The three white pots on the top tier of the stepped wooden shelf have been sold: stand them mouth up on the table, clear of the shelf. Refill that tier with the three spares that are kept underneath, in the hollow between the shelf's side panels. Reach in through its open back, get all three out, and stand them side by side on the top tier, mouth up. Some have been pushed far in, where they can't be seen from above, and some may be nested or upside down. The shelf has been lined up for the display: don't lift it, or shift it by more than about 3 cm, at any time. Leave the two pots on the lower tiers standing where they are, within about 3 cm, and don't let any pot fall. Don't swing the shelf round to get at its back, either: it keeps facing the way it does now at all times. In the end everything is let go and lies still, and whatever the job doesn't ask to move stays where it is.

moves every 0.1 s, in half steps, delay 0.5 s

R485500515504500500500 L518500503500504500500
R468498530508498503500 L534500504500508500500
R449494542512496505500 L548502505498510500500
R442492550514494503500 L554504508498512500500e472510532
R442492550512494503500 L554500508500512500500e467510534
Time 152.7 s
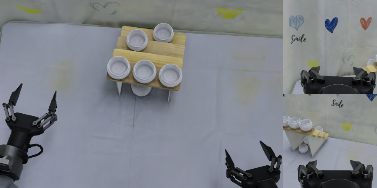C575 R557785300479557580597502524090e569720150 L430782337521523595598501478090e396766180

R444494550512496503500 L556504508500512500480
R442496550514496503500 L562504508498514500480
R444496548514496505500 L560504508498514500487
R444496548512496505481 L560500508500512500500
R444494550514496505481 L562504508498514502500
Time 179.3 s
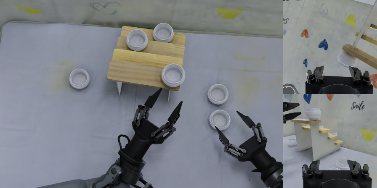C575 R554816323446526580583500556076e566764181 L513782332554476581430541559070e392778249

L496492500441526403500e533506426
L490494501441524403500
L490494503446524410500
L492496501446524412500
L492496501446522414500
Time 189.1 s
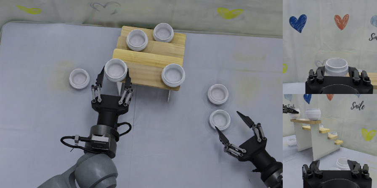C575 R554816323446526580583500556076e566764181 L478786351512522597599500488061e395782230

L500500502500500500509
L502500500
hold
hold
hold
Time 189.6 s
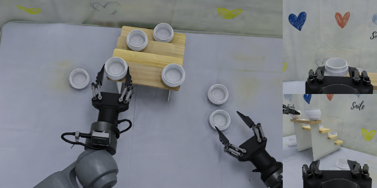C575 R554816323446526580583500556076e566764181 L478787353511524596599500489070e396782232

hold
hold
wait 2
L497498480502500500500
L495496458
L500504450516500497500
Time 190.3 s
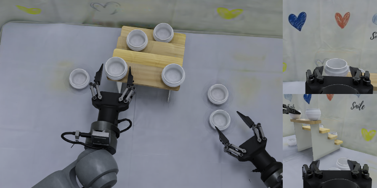C575 R554816323446526580583500556076e566764181 L478786353511524596599499489071e395781232

L501508456530500496500
L507550456524502500500
L513566459520502499500
L508550473510502501500
L513556485496504502494
L517560493492504501494
L521568491490504501500
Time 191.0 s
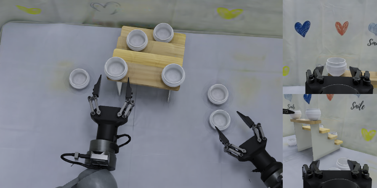C575 R554816323446526580583500556076e566764181 L478787343511506599599499489071e391780226

L521566493488502501500e525508490
L520568497486500503500e531510490
L514568497486500503500
L512566501488496501500
L510560505488494501500
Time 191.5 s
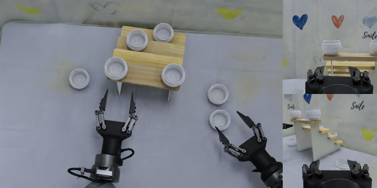C575 R554816323446526580583500556076e566764181 L481801339513505599599500487067e392780224

L510550507490494501500
L506540506492496501500
L504526504494498502500
L502520504496498502500e505502518
L504518504496496500500e504502522
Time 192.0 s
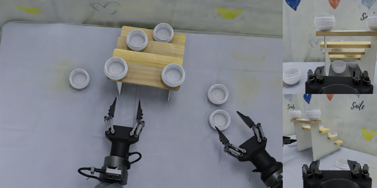C575 R554816323446526580583500556076e566764181 L485818338513517598599500487066e398782223

L508516503496498500500
L506514502
L506514502496498500500
L506514502
L504512502496498500500e503500518
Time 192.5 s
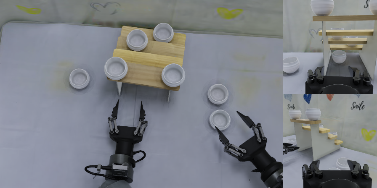C575 R554816323446526580583500556076e566764181 L486827339509524597600500491066e403783226

L500510504e496500522
L504500502
hold
hold
hold
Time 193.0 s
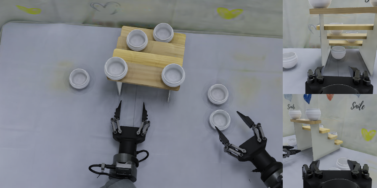C575 R554816323446526580583500556076e566764181 L488831339507527596600500492066e405784227

L506502523500496500500
L513504545500494500500
L517502563502492500500
L517504569500490500500
L514504555500492500500e536498555
L512504557500492500500e534494561
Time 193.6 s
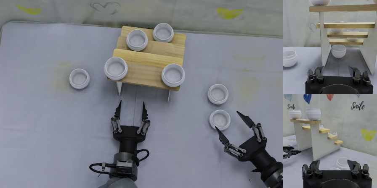C575 R554816323446526580583500556076e566764181 L488832341506528596600500493066e407784232

L517506563500492502500
L518500551502494500500
L504504548500494500500
L497508548498492502500e522488550
L499500542500494500500e516486551
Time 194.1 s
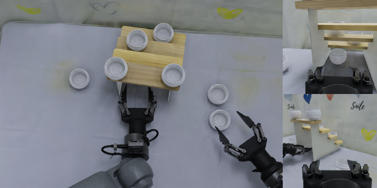C575 R554816323446526580583500556076e566764181 L492833355500528596600499500066e416784241

L502496534502496500500
L500502526
L500500524500496500500
L499500516e500490530
L501498512e498490530
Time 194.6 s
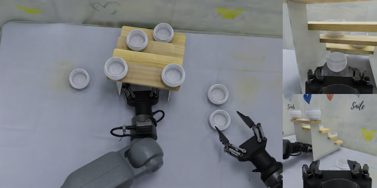C575 R554816323446526580583500556076e566764181 L494834368493528596600499507066e425782252

L501498514
L497500514502498502500
L499500508
L504498504
L504498502500500498477e497492520
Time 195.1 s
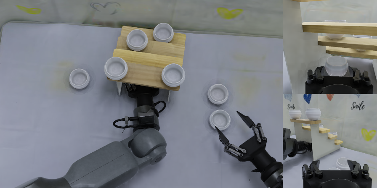C575 R554816323446526580583500556076e566764181 L493834373491528596599499510066e427780259

L504498502500500498477e497492518
L502496504500500502485
L502500500500500502485
L502500498500500498485
L500494496
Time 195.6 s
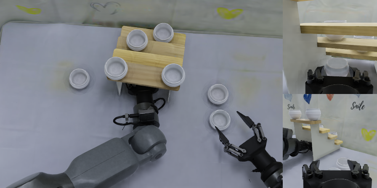C575 R554816323446526580583500556076e566764181 L493834375489527596599500511063e427779262

L500490494
L504492494
L504496496
Le495496510
Le495496510
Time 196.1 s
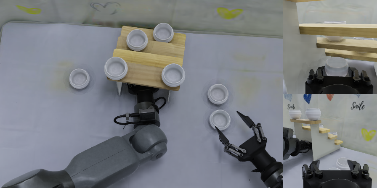C575 R554816323446526580583500556076e566764181 L493834376489527596599500511060e427778264

L500496504
L500496502
hold
hold
hold
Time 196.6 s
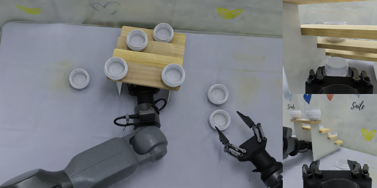C575 R554816323446526580583500556076e566764181 L493833374489528595599500511060e426778264

hold
hold
L498496478
L497494456500502500490
L501494436500506500490
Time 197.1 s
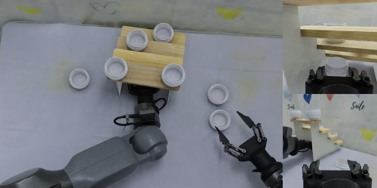C575 R554816323446526580583500556076e566764181 L493832375490527596599500511060e425778264

L499492428500506500490
L500494446
L502492446504508500490
L497486436508510501490
L493494427508510501490
L497484430510512499490
L495478429510514499490
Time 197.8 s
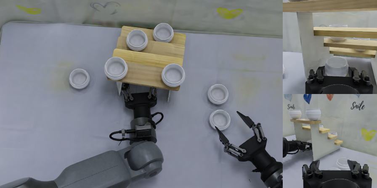C575 R554816323446526580583500556076e566764181 L492831363491527596600500509060e418780259

L495476429512514499490
L503444438518514499490e458502449
L504418446522514500490e460500447
L504402466522510496490
L507396486522508496490
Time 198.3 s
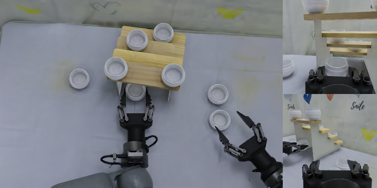C575 R554816323446526580583500556076e566764181 L490826348500518598600500500060e407781251

L513390493524508496490e481498481
L513388493524508496490e486498475
L508416507506506498490
L510434523492504499490
L510454533482500501490
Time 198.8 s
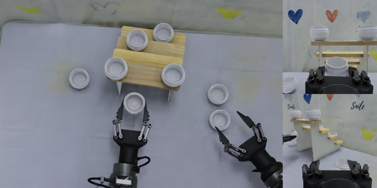C575 R554816323446526580583500556076e566764181 L491805335512497599599500488060e396781243

L510480533474500502490e514506499
L510488533474500502490e522508500
L506492532472498502490
L508492533474498502490
L508486531480498503490
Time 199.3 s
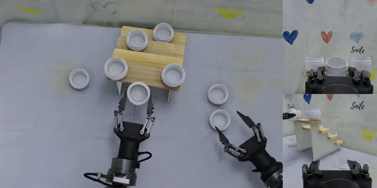C575 R554816323446526580583500556076e566764181 L493787337517494598599501483060e393780242

L506490523484498501490
L503496516492498499490
L501504514
L501510514496500502490e500496522
L501512514e500494524
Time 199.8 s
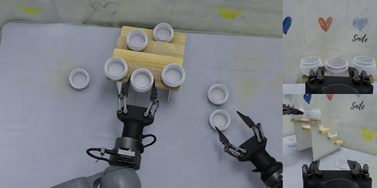C575 R554816323446526580583500556076e566764181 L496786345516519597599500484060e398781244

L501506512498500502490
L502510506
L502504504
L500502504498500500514
L500502502498500500509e497496512
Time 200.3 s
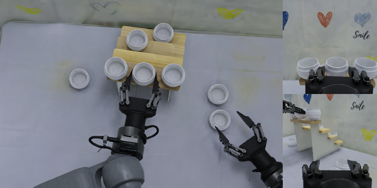C575 R554816323446526580583500556076e566764181 L496786349515526595599499484060e402781247

L500500502500500500506e497496510
hold
hold
hold
hold
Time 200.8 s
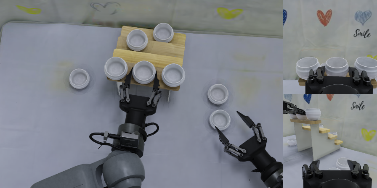C575 R554816323446526580583500556076e566764181 L497787350515528595599500484065e402781249

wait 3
L497496482
L495490462
L495482458514502497500
L495478464526504496500
L496490470528504496500
L498490476530504496500
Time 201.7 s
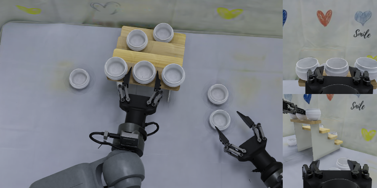C575 R554816323446526580583500556076e566764181 L496787350515527595599500484068e401780250

L496492478530504496500
L496492478530504496500
L497496482524504498500e491500483
L497500486518502497500e497502482
L494502494510500499500
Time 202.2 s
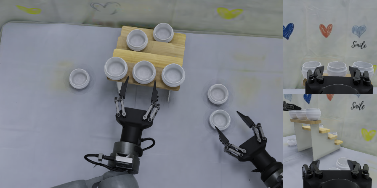C575 R554816323446526580583500556076e566764181 L495781342517508598599499483068e395780246

L498504498
hold
hold
hold
hold
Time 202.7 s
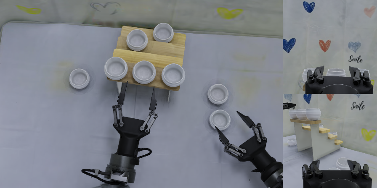C575 R554816323446526580583500556076e566764181 L494778337520485597598499480068e391779244

hold
hold
hold
hold
hold
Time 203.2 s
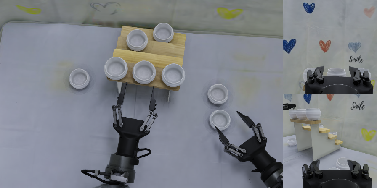C575 R554816323446526580583500556076e566764181 L494778337520484597598500480068e391779244

hold
hold
hold
hold
hold
